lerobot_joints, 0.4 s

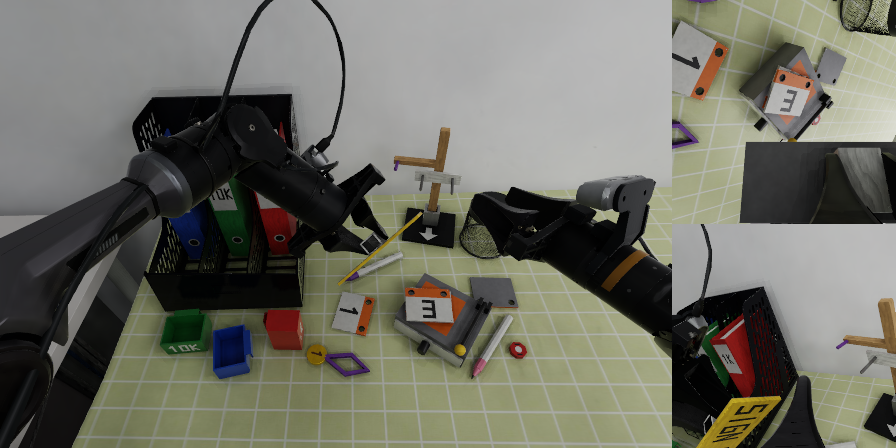R joints 9 72 -29 -39 -39 49, 346 -158 264, 84 53 -10, 48 -81 -33, 63. L joints -27 106 -90 -39 62 -31, 340 -2 210, 6 -64 -77, 28 -73 63, 24. Camera 23 24 591, 67 4 -74, 0 -100 -5
{"right_j1.pos": 8.7, "right_j2.pos": 72.1, "right_j3.pos": -29.4, "right_j4.pos": -38.6, "right_j5.pos": -39.3, "right_j6.pos": 49.4, "right_grip.pos": 63, "left_j1.pos": -26.9, "left_j2.pos": 105.5, "left_j3.pos": -90.3, "left_j4.pos": -39.2, "left_j5.pos": 62.3, "left_j6.pos": -30.7, "left_grip.pos": 24}

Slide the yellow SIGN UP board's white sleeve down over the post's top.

{"right_j1.pos": 12.1, "right_j2.pos": 83.8, "right_j3.pos": -34.0, "right_j4.pos": -53.9, "right_j5.pos": -64.0, "right_j6.pos": 51.1, "right_grip.pos": 62, "left_j1.pos": -17.7, "left_j2.pos": 98.6, "left_j3.pos": -80.1, "left_j4.pos": -77.2, "left_j5.pos": 59.5, "left_j6.pos": -5.1, "left_grip.pos": 13}
